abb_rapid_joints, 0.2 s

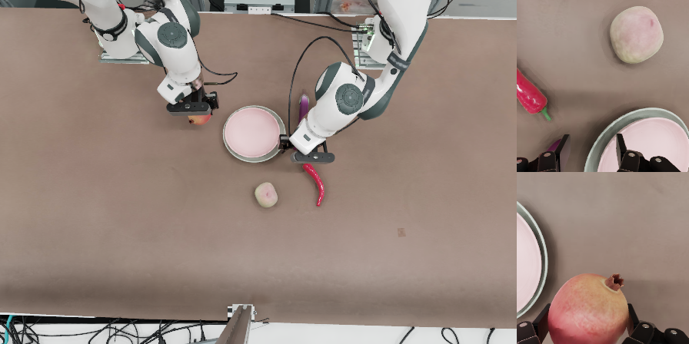R joints 39 7 6 -139 -4 148 45, 349 -174 104, 4 1 -100, 4 -100 -1, 79. L joints -23 22 -13 -120 -20 147 -24, 481 133 104, -1 -29 -96, 8 -96 28, 52. Camera 873 32 1037, -32 0 -95, -2 100 0
T_ROB_R: MoveAbsJ [39.5,6.6,5.6,-139.4,-3.7,147.9,45.2], vmax, fine, tool0;
T_ROB_R: g_MoveTo 79.2;
T_ROB_L: MoveAbsJ [-22.6,22.3,-13.0,-119.5,-19.8,147.1,-23.7], vmax, fine, tool0;
T_ROB_L: g_MoveTo 52.4;

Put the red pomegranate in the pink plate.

T_ROB_R: MoveAbsJ [42.5,18.5,5.3,-123.0,-3.2,141.6,61.0], vmax, fine, tool0;
T_ROB_R: g_MoveTo 38.9;
T_ROB_L: MoveAbsJ [-29.2,18.3,-4.5,-123.9,-11.4,149.4,-48.4], vmax, fine, tool0;
T_ROB_L: g_MoveTo 51.8;
